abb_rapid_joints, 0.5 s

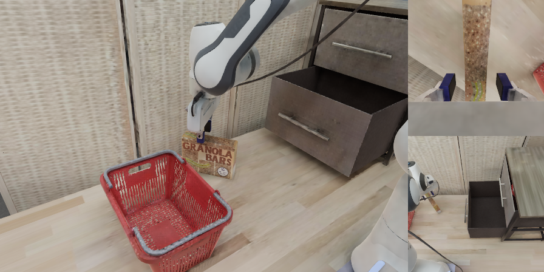R joints -7 15 21 -133 -8 146 26, 507 128 138, -1 0 -100, -63 78 1, 57. Camera -71 524 544, 71 -48 -51, -55 -83 3
MoveAbsJ [-7.2,14.7,20.8,-132.6,-8.3,146.0,26.0], vmax, fine, tool0;
g_MoveTo 57.2;

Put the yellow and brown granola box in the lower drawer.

MoveAbsJ [-6.5,17.0,19.9,-132.6,-10.4,148.3,27.6], vmax, fine, tool0;
g_MoveTo 57.7;
